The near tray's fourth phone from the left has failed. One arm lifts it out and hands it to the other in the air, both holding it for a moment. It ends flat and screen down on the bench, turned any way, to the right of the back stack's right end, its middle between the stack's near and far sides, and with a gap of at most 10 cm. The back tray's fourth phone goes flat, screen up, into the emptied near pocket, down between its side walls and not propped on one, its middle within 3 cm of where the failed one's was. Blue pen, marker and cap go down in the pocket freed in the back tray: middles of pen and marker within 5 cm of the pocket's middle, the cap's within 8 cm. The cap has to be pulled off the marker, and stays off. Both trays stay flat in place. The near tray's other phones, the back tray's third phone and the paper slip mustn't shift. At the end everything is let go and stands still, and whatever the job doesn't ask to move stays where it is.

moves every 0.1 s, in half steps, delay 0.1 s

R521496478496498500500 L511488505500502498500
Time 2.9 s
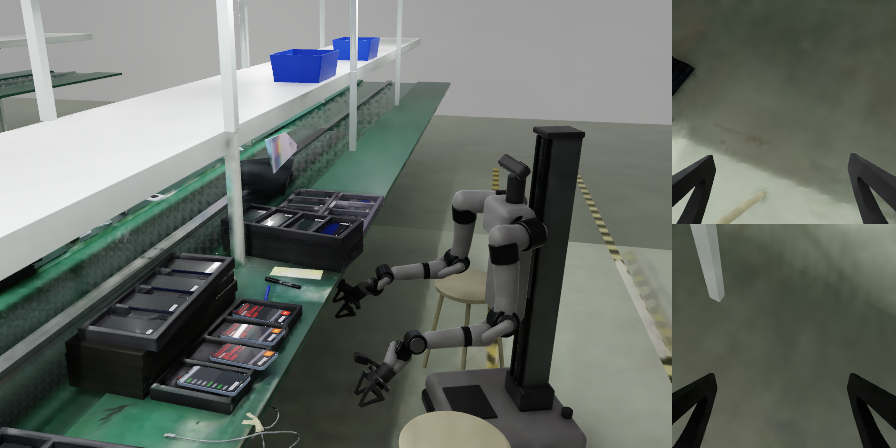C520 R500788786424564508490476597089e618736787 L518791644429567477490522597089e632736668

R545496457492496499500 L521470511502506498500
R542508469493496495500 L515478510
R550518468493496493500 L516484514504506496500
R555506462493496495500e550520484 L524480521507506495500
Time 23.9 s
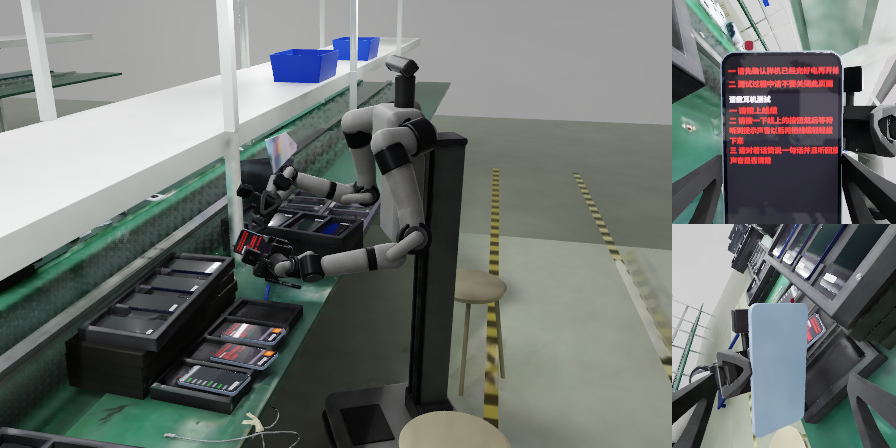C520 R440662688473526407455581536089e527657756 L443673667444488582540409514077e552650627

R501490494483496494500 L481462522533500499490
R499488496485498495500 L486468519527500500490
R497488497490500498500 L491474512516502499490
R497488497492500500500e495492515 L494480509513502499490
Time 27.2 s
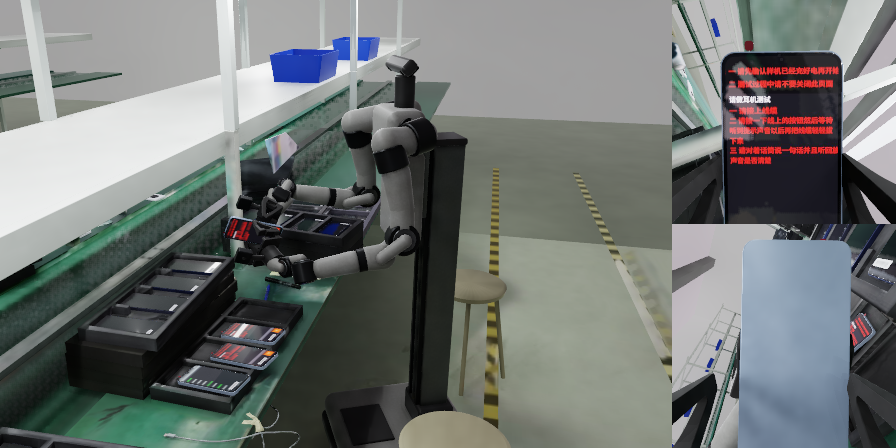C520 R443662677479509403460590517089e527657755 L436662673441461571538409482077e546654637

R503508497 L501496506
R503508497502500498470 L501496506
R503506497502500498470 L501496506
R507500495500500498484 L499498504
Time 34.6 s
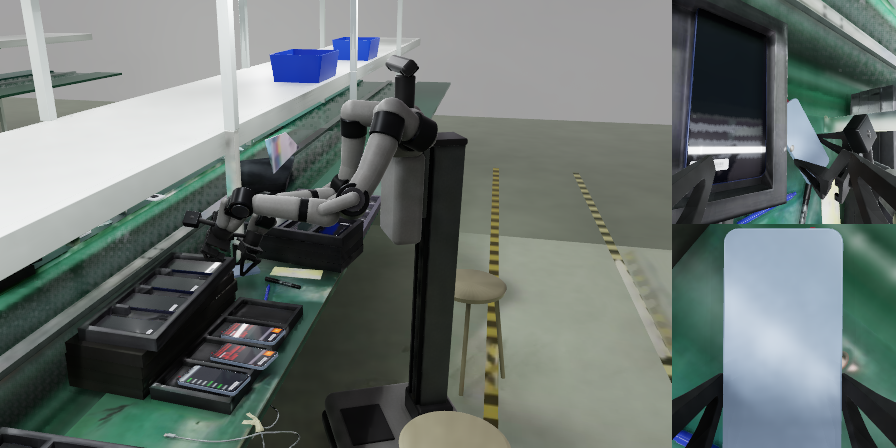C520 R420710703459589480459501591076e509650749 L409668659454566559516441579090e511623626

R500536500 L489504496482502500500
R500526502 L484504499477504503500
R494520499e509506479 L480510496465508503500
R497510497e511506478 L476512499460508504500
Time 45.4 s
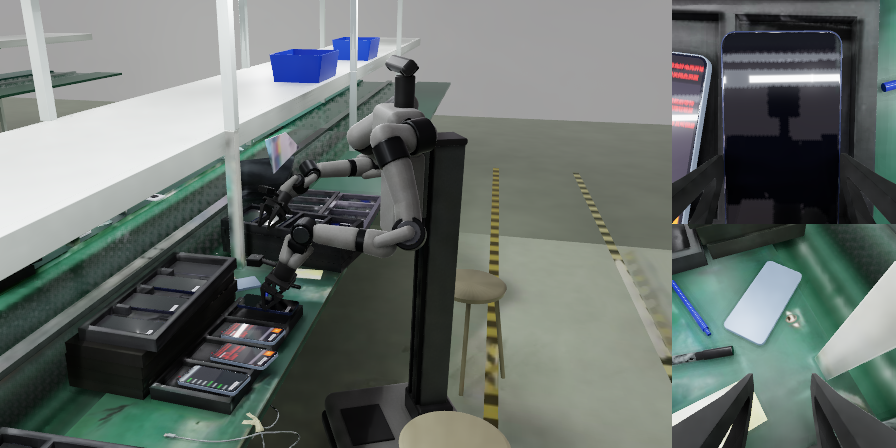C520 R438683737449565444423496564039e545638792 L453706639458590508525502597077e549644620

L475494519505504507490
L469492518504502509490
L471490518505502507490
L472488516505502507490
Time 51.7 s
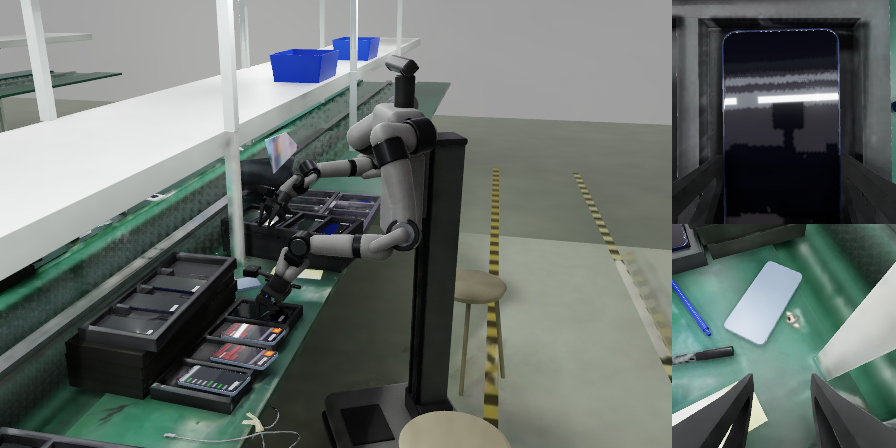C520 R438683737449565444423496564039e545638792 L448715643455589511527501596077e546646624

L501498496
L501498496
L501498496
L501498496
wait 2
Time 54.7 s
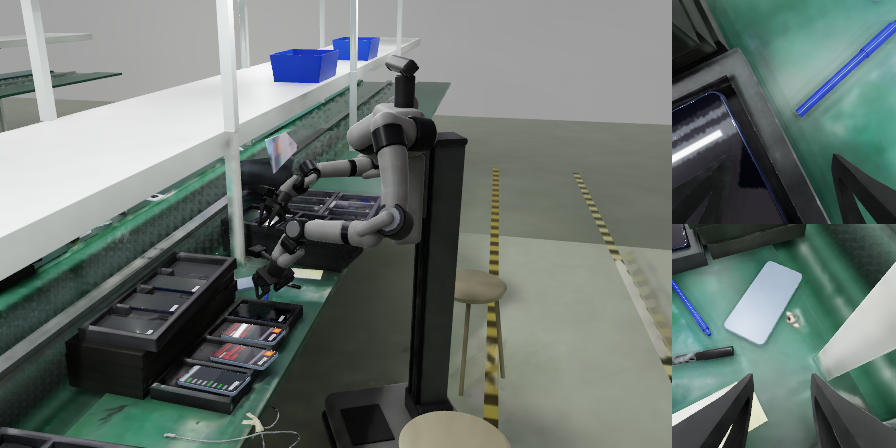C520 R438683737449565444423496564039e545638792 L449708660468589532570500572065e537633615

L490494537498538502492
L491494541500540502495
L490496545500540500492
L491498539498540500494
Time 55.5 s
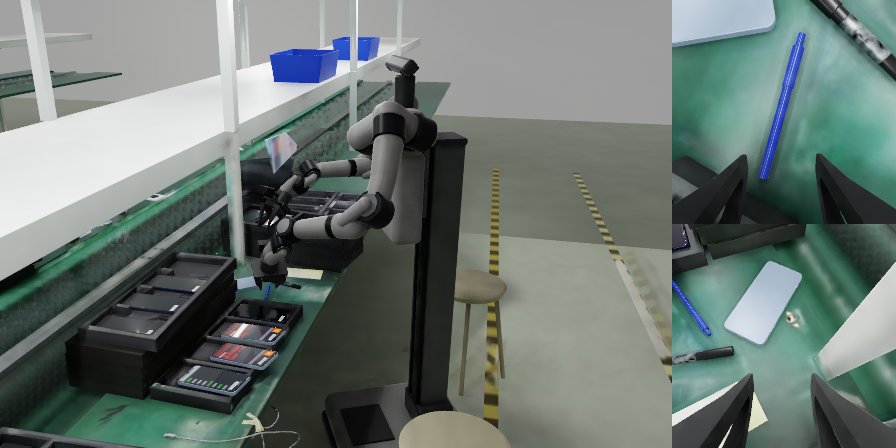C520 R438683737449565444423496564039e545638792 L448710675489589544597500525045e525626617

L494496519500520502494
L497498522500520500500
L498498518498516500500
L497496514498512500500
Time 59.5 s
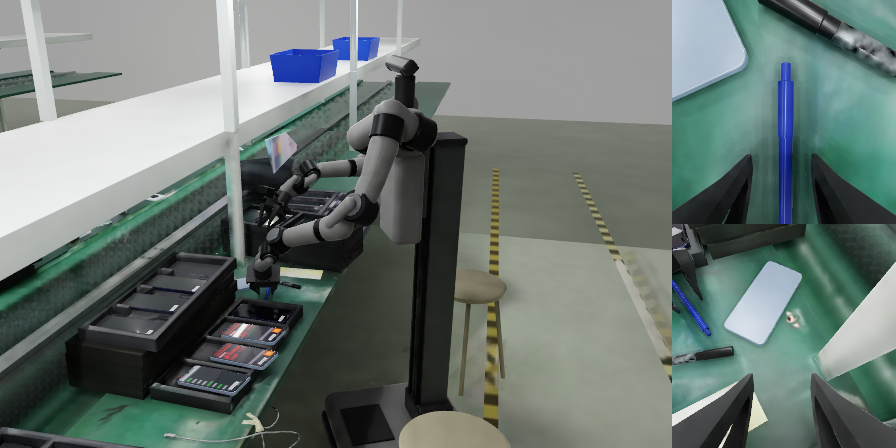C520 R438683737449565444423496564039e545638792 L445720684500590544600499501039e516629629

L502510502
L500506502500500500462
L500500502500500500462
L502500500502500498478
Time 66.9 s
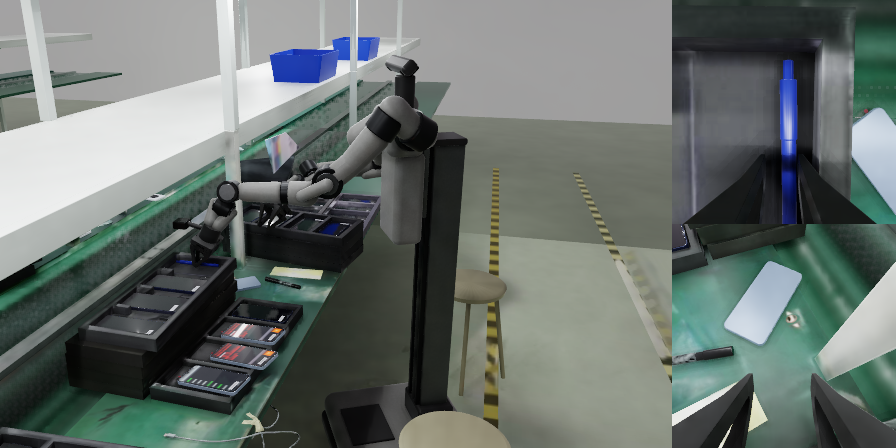C520 R438683737449565444423496564039e545638792 L397686665457590509521500598021e496619656

L511446506
L525434506502500502500
L540464521501506506500
L556504535500508508500
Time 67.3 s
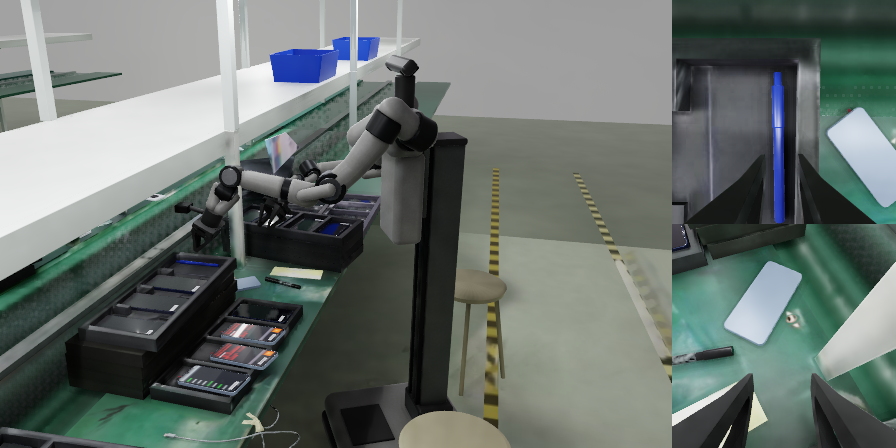C520 R438683737449565444423496564039e545638792 L398673667454588510522501597021e499624654

L564526543503508505500
L565530539503508505500
L559524538503508507500
L557522537503506505500
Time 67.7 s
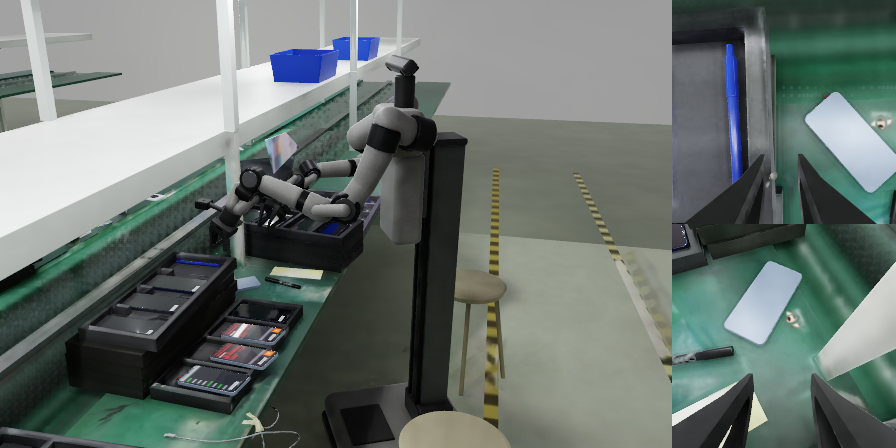C520 R438683737449565444423496564039e545638792 L409675675449585513529503596021e510637652

L561534532502506498505
L561540528500506498505
L558540527
L558542525501504496500
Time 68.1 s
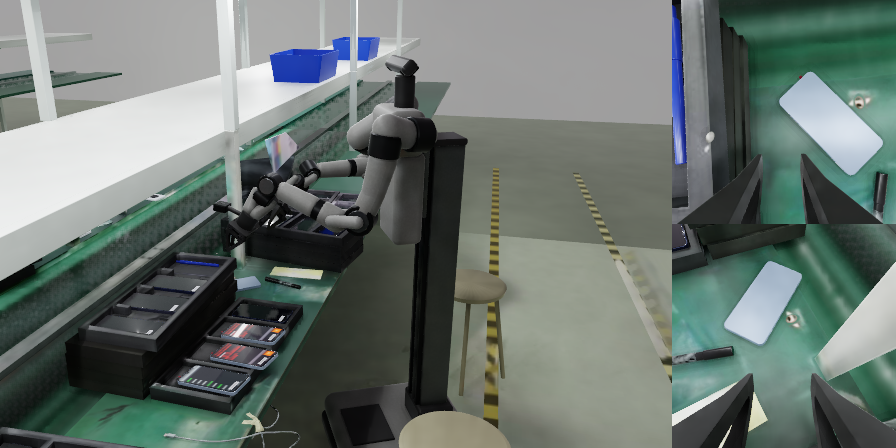C520 R438683737449565444423496564039e545638792 L421681682448584516533503594025e519646652

L558540523e547524492
L557542521500504498500
L558544523500506498507
L558542525500506498507
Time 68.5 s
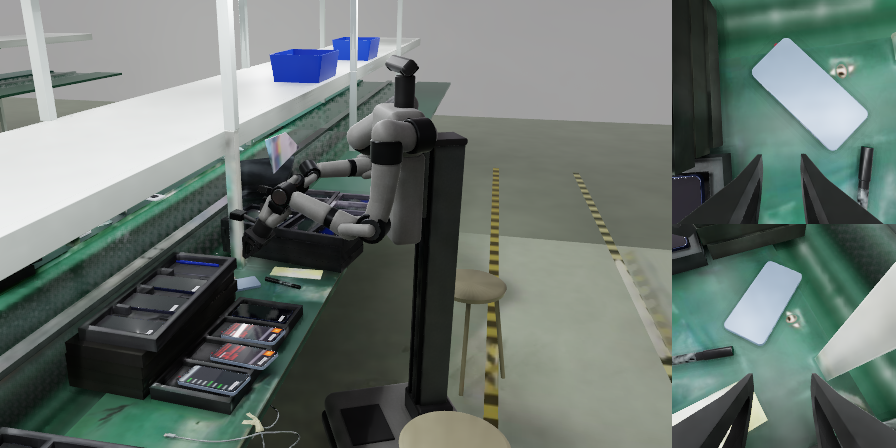C520 R438683737449565444423496564039e545638792 L432689687450585517536502593027e528651652

L556540525
L555540520500502498500
L557540521500504498500
L555540520
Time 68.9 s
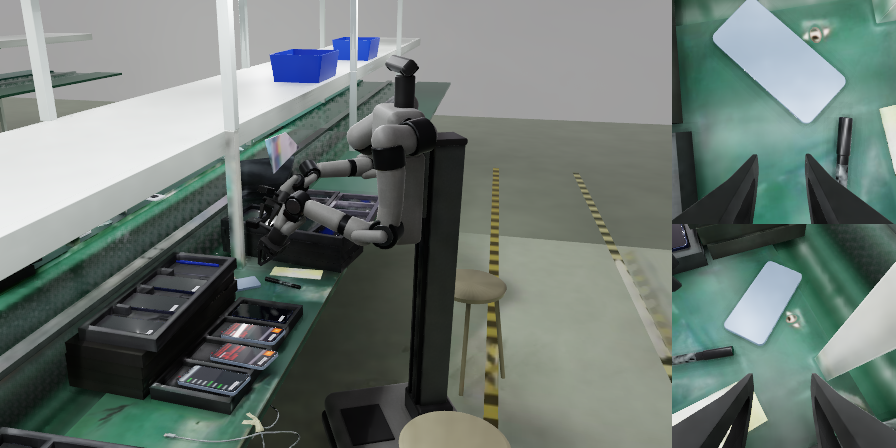C520 R438683737449565444423496564039e545638792 L443697693452586519539501592031e538655652

L553538520500504498507e550514513
L547534518500504498507e546512514
L542526523
L535522520502504498500
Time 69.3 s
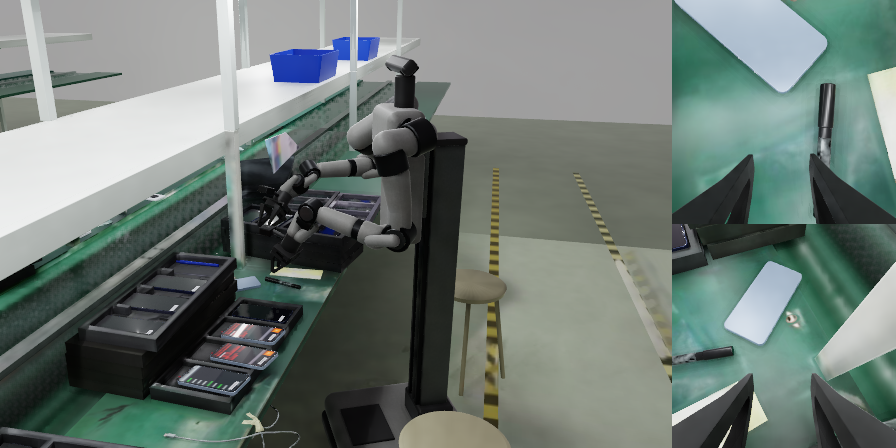C520 R438683737449565444423496564039e545638792 L453705696453586520541501591037e546657653

L524516511
L519512508
L517508508
L515506505
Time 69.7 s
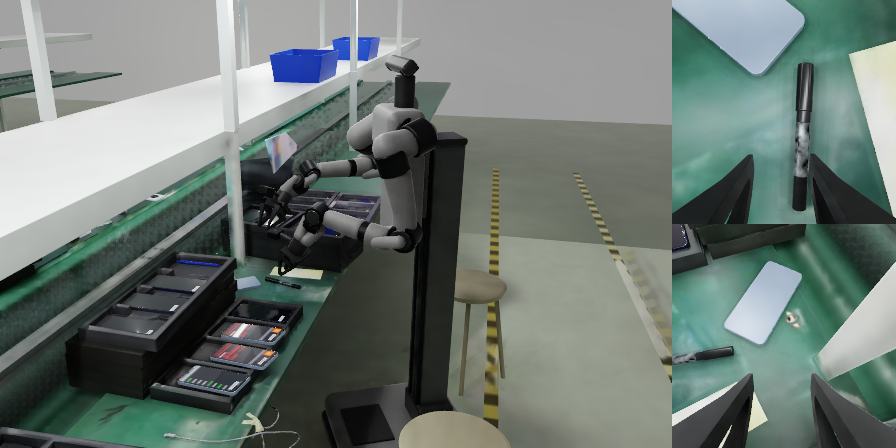C520 R438683737449565444423496564039e545638792 L458708699455586521542500591037e550658654

L511506505500502500500
L509506504
L511506505e517502514
L511506505e521502517
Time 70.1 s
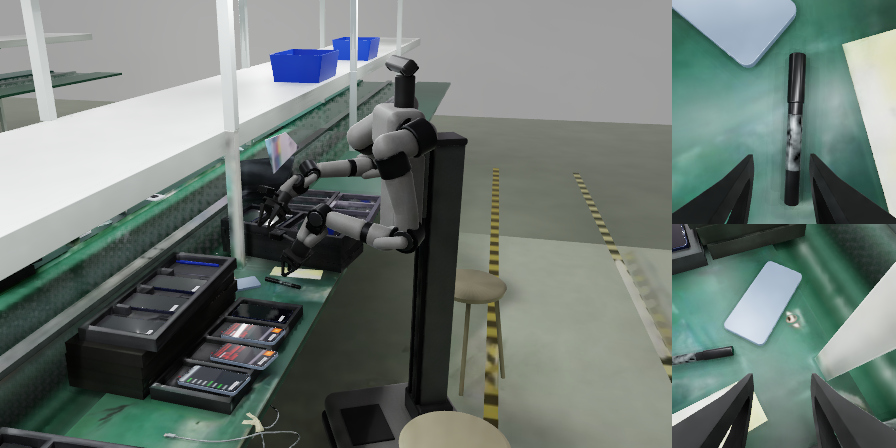C520 R438683737449565444423496564039e545638792 L460710699454587521543501590037e552658654

L512504511
L500496508
L497492505
L497494505
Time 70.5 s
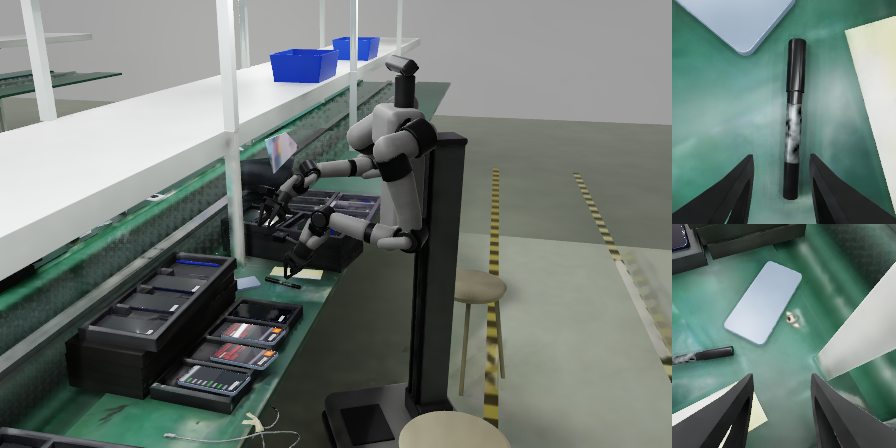C520 R438683737449565444423496564039e545638792 L462711699455587520543501590037e554659655

L497494505
L499496506
L499496504
L500496502
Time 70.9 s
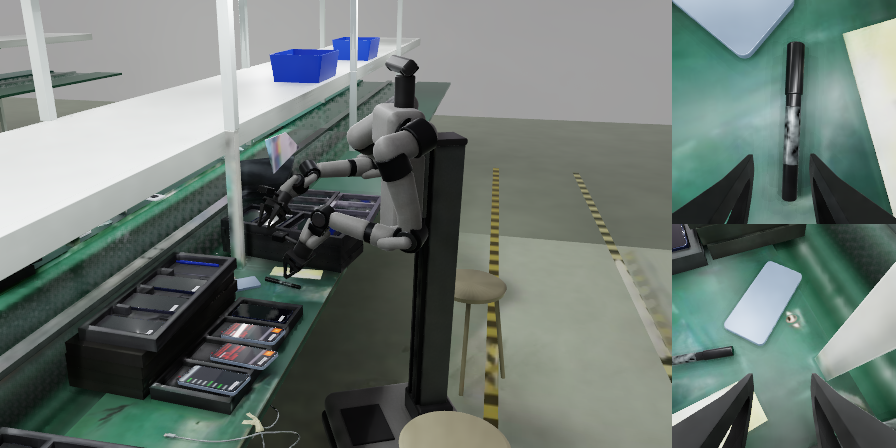C520 R438683737449565444423496564039e545638792 L462711699455587521543501590037e554659655

hold
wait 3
L494514509500504500500
L491526514500508502500
L493530515498510500500
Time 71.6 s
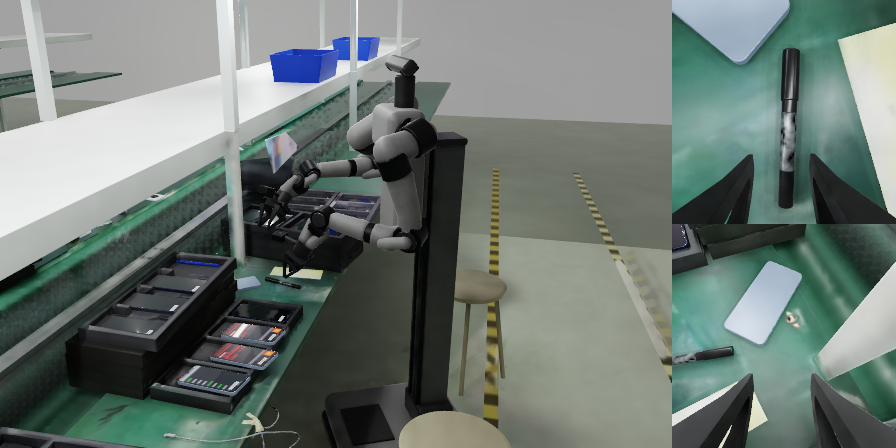C520 R438683737449565444423496564039e545638792 L461712701454586523544500590037e554659656

L490518508498506502500
L489514502
L494514501
L497514497
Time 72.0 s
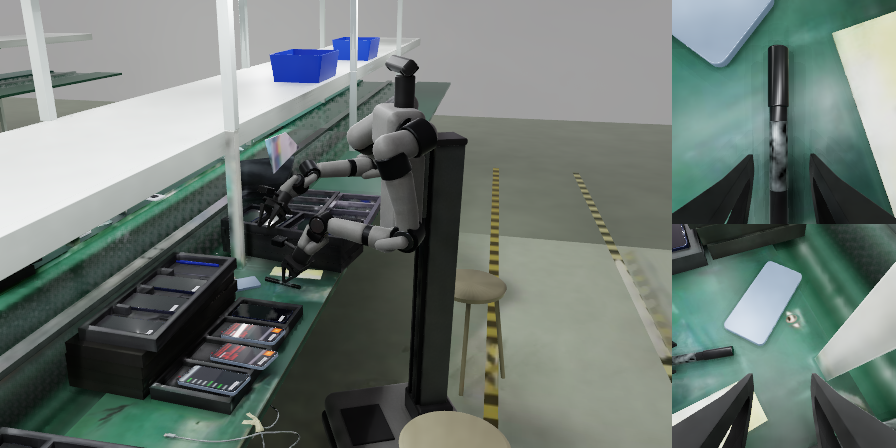C520 R438683737449565444423496564039e545638792 L460717703455586524548501588037e552658655

L497512497
L497512497
L497510497
L497510495
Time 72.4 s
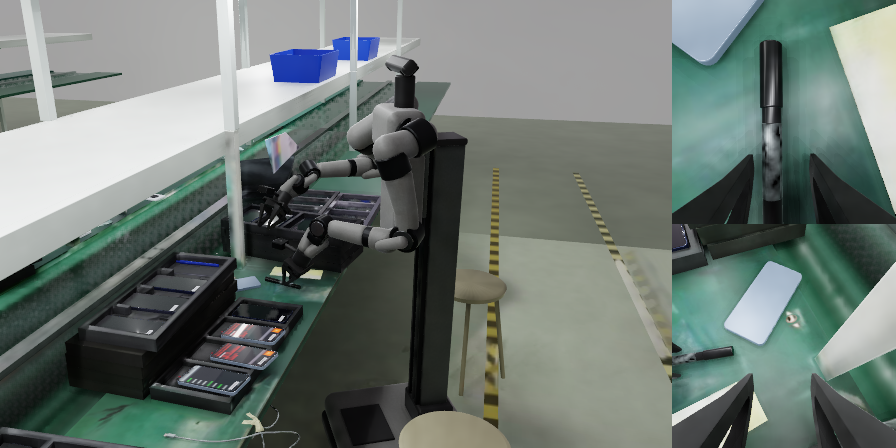C520 R438683737449565444423496564039e545638792 L461720704455586524548501587037e552658656

L497506493500500500463
L497502493500500498463
L497500493498500498479
L498500491498498500489
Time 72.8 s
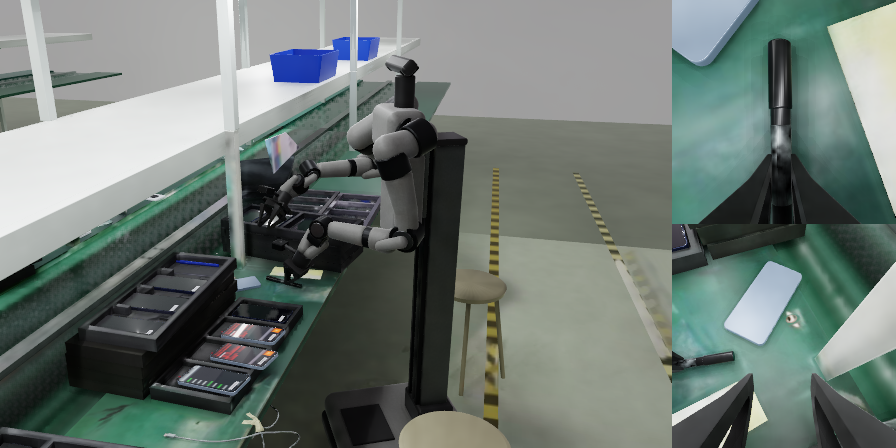C520 R438683737449565444423496564039e545638792 L460720705455586525549500587012e552659656

L498500491498498500489
L498500491498498500489
L498500491
L499500494
L499500494
L499500496
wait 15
L500500498500500500514
L500502498500500500509
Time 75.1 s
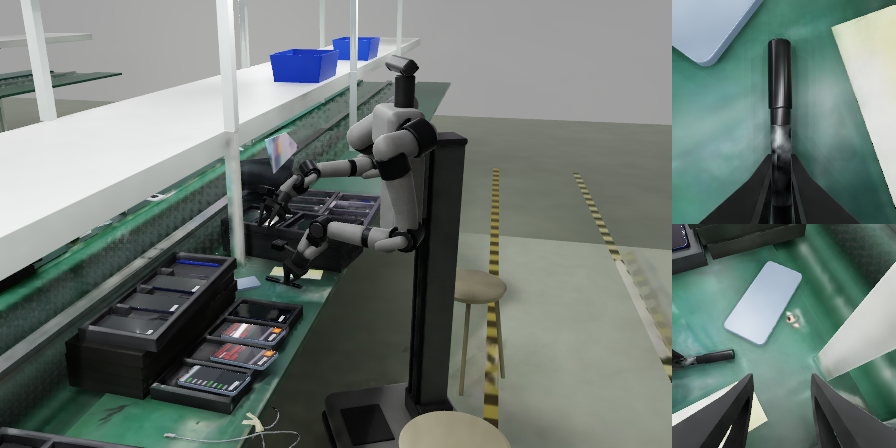C520 R438683737449565444423496564039e545638792 L460720704455586525548500587012e552658656

L498502500500500500507
L501496506
L501496506500502500480
L501496506500502500480
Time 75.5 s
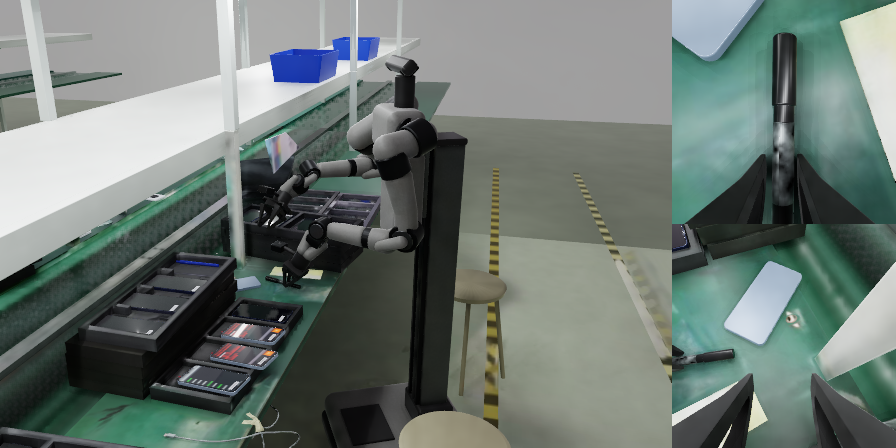C520 R438683737449565444423496564039e545638792 L460721703455586524548500588016e551658656

L501496506500502500489
L503496507500502500489
L501498504500500500489
L501498504
L503498505
L503498505
L502498502
L502498502
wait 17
R499494477492502498500 L498470498502500500490
R500490455482504496500 L495442497506500501490
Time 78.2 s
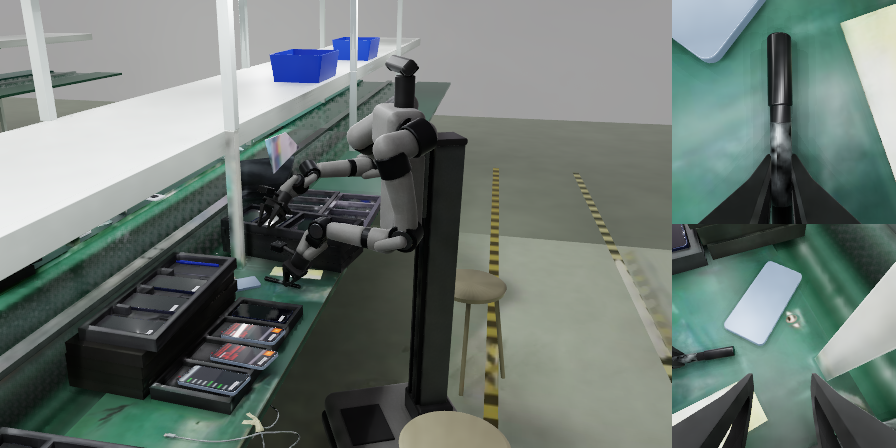C520 R438683736449565444423496564039e545639791 L460721703456586524548500588012e551658656

R498486436473506492500 L479434491519496506490
R494482433472510490500 L472448486529492506490
R493482449479508493500 L478470481524492503490
R492484451479506493500e486514481 L478468487526494504490
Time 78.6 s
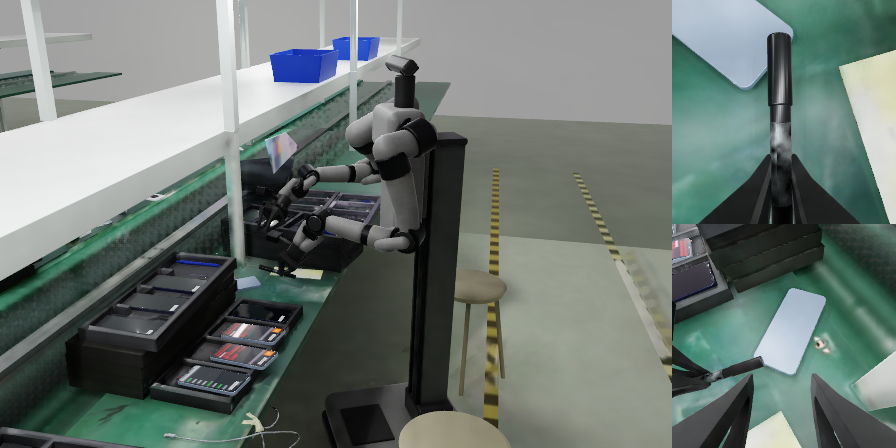C520 R439682724450557435426511566039e543643787 L455710700451582530544493590012e552659654

R491484439473508492500e483518474 L473454490536492506490
R494486452481506494500 L474462486527492506490
R487482458479508493500 L474462486527494506490
R481478449472512490500 L471450492538492506490
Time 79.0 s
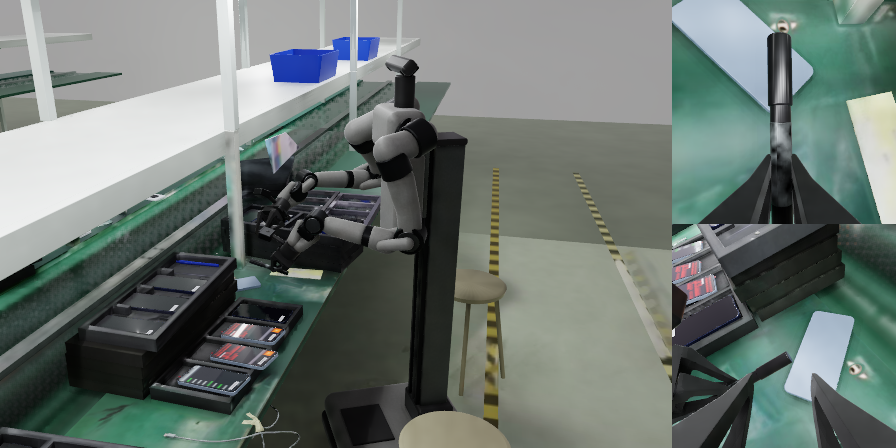C520 R438679714450549429430525567039e541647781 L450704696447574541539478590012e554659654

R477476438468512489500 L457440472539488509490
R471474445468514489500 L455434480541488511490
R462470457468514489500 L459436483543490511490
R460468459468514489500e473516453 L459438481543488511490
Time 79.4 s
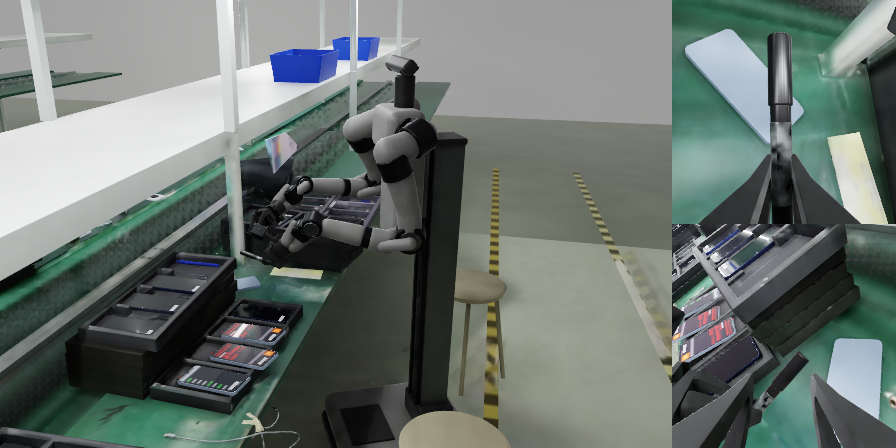C520 R433675704446536424438545565039e539653772 L443694692440559554533458584012e554660656

R457470462470514489500e473514453 L458436479541488511490
R457466462469514491500 L459434483541490511490
R470474477480510496500 L473456490527494508490
R476476478482508496500 L478462489523494507490
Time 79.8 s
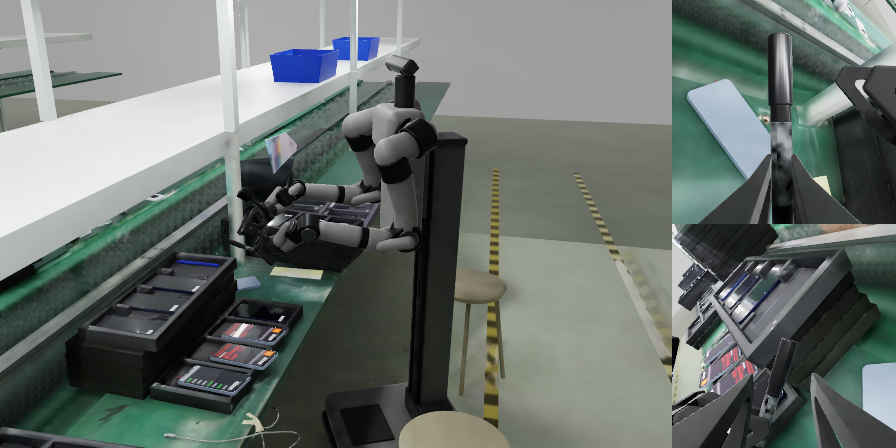C520 R426671697442525423448562559039e534657762 L435684687432541561529440574012e551660661

R474478480481510494500 L476462487525494507490
R472476478480510496500 L473458482523492507490
R479478483486506499500 L481466492517496506490
R480480488488506497500 L490478498511500504490
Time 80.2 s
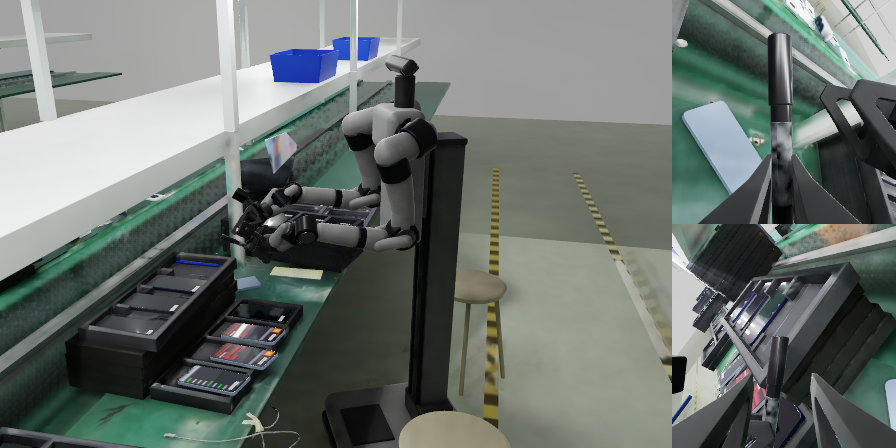C520 R422669693438519423454570554039e532658756 L431679685428531562528431567012e549660664

R480482488488508497500 L498490500505502503490
R483480486488506497500 L498488500
R484484488490504498500 L498486500
R484484490492506500500 L498486500
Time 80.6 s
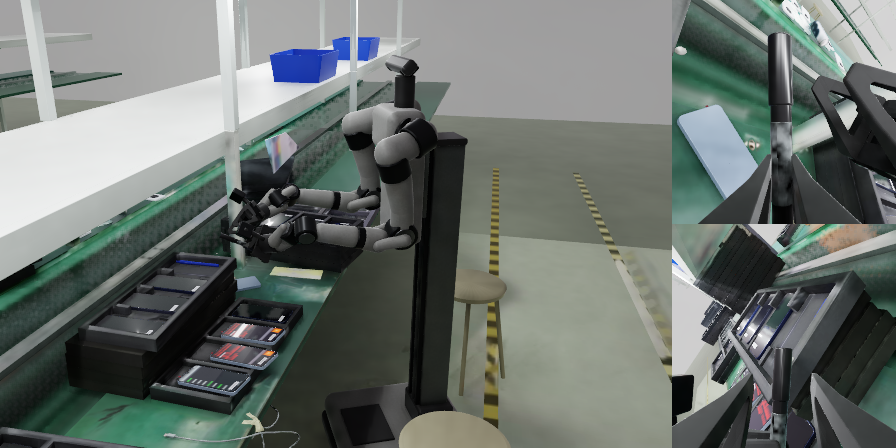C520 R419667691436515425458575551039e531659752 L430678685428530562528430566012e548660665

R486484489490506500500 L498486500
R486484489490504498500 L498492498
R489490494494504499500 L498494498
R493488496 L498494498
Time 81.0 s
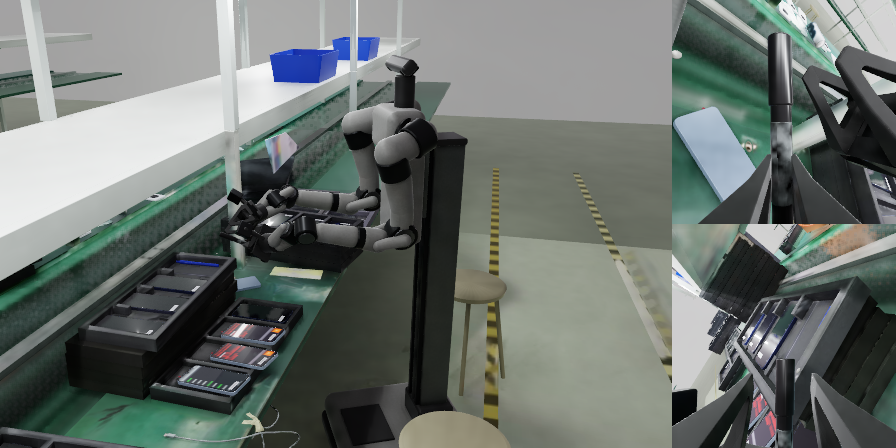C520 R417666689435512425460578548039e530659749 L430677685428528563529429564012e548660665

R496492499 L498494500
R496492499
R496492501
R496492501
R496494499
R498494500
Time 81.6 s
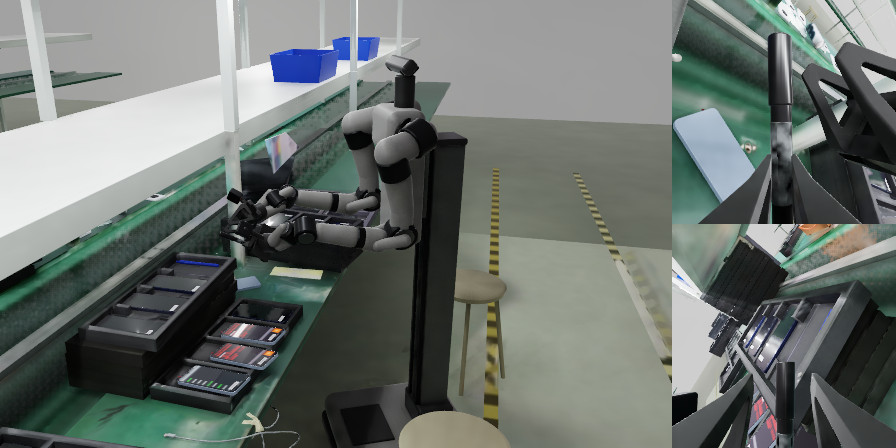C520 R416665689434512426460578548039e530659748 L430677685428528563529429564012e548660665

R498494500
hold
hold
hold
hold
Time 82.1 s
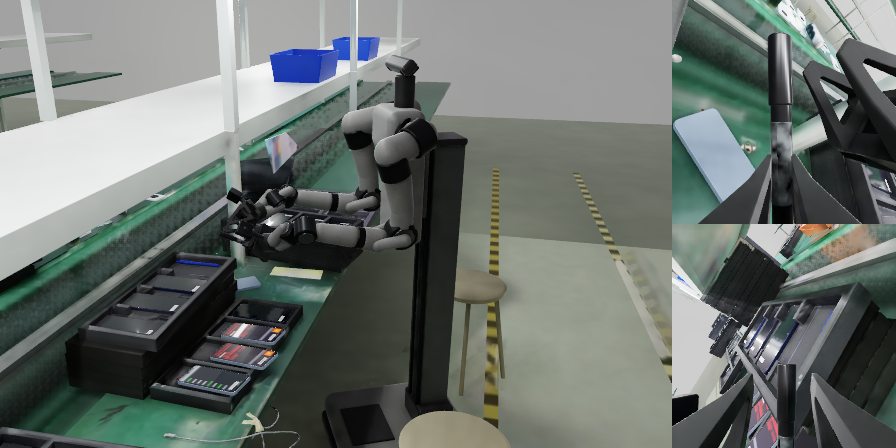C520 R416664689434511426460578548039e530659748 L430677685428528563529429564012e548660664

R499508487498502498500
R498516479
R501520476499502496500
R497516487
R498510491
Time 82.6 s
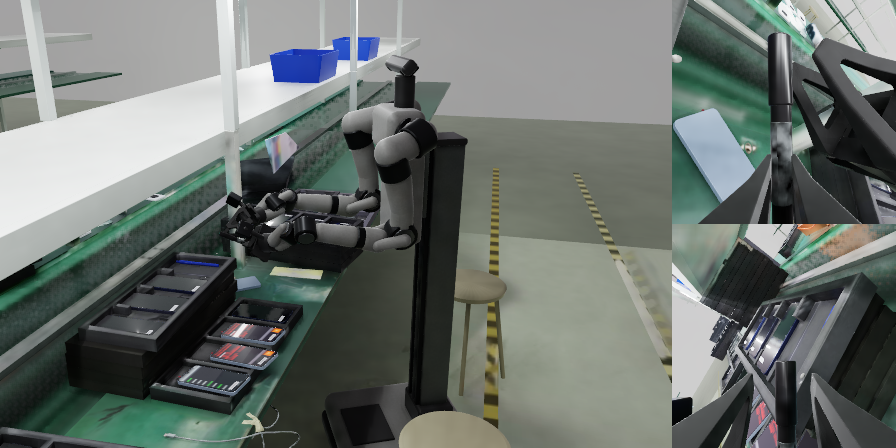C520 R416667685433511427462580547039e530659746 L430677685428528563529429564012e548660664

R500508492500500500495
R498504489500500500495
R499506485
R497504485
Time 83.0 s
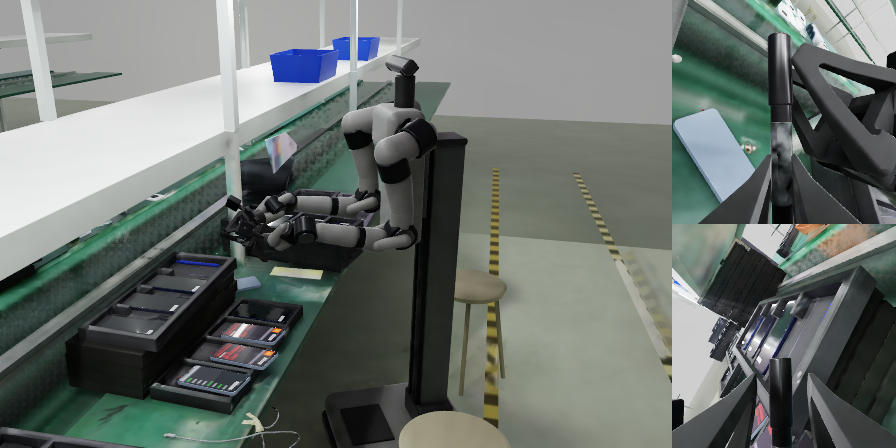C520 R415669684433512427464581547034e529659745 L430677685428528563529429564012e548660664

R497504487
R497502493
hold
R500500498502500502466
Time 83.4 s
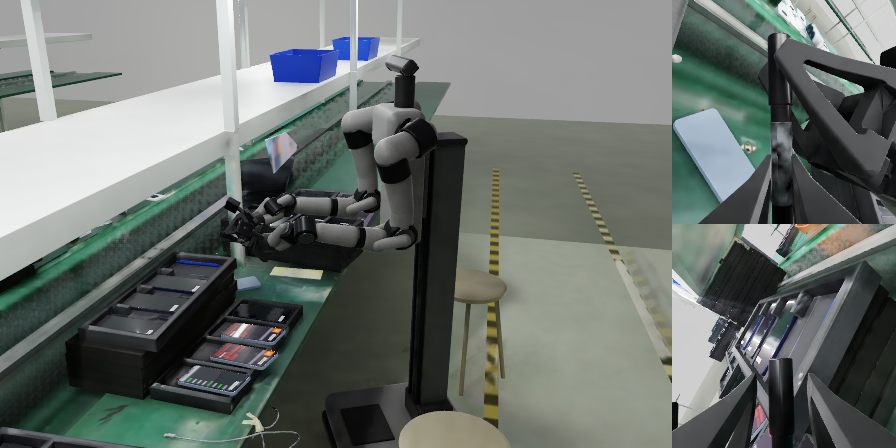C520 R415670682433512427464581547034e529659744 L430677685428528563529429564012e548660664

R500500498502500502466
R502500498500500500481
R502502500500500500486
R502500500500500500486
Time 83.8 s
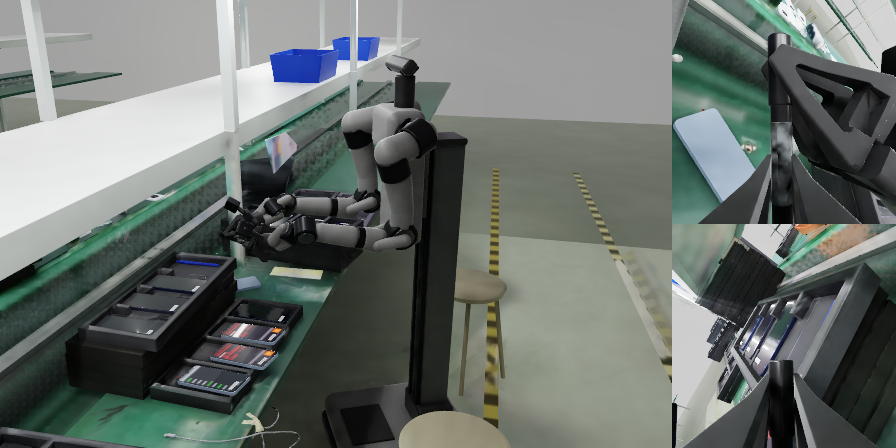C520 R415670682432512427463580548014e528659744 L430677685428528563529429564012e548660664

R500500500500500500486
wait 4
R494496501 L510502502
R486492499 L520506502
R480490500 L526510502
R475486503 L533514507
R476486507 L532514511
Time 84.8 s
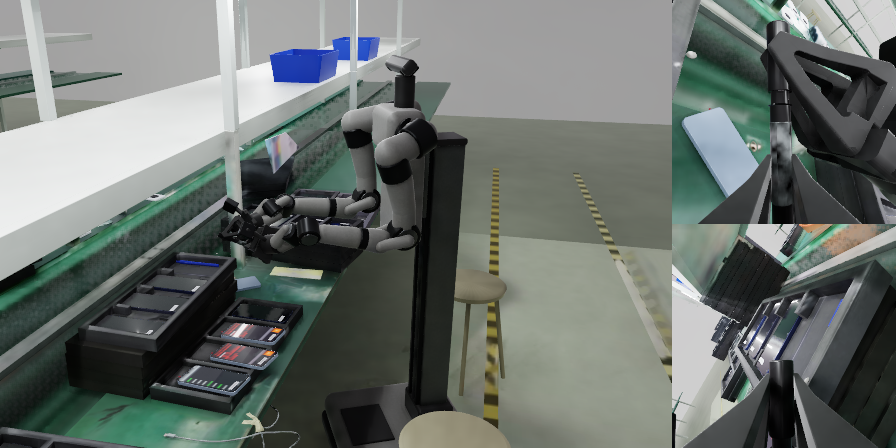C520 R413669680433511426462580546014e527659743 L432678683427528562529430565012e551661664

R491492502 L517506506
R491492502 L513504505
R489494504 L515504505
R489492504 L517506506
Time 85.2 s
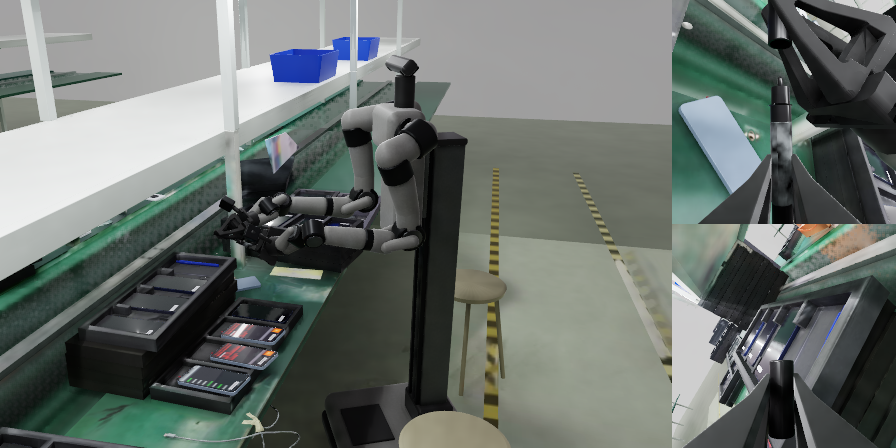C520 R410668680432511427462580547014e524658742 L436680684427528563529429565012e554661665

R489490502 L519508506
R490492500 L517506506
R494496501 L513504505
L507500506
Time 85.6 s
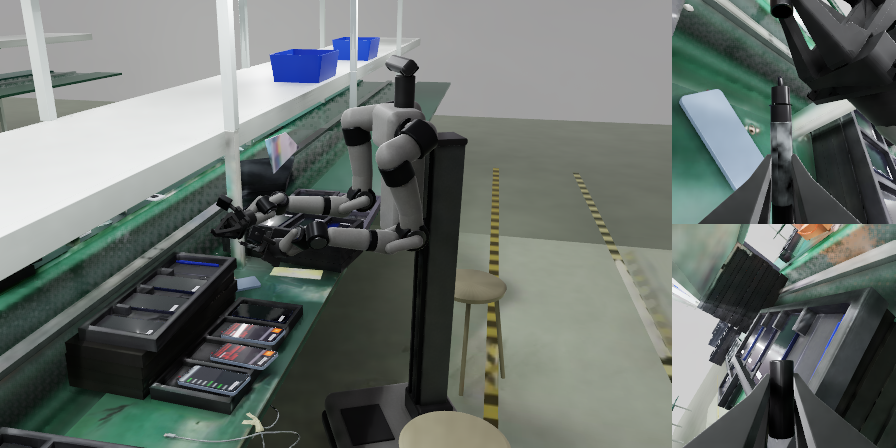C520 R408667680432510427462580547014e523658742 L438681684427528563528429565012e557661665

L505498505
L503498505
L503498505
L503498505
